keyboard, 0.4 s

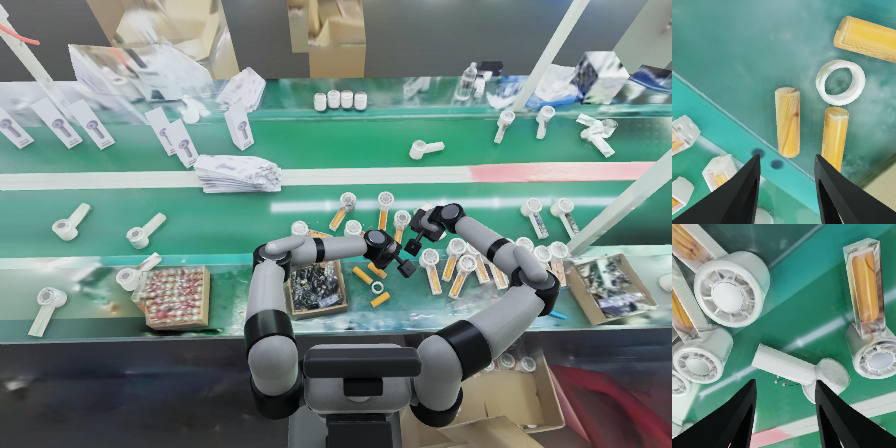R 302 1057 586, 16 97 20, -81 1 59, 39. L 156 1110 502, 0 100 -1, -70 0 -72, 36. Camera 1196, 0 86 51, 100 -1 0

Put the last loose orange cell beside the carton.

R> z2 L> a1 r24
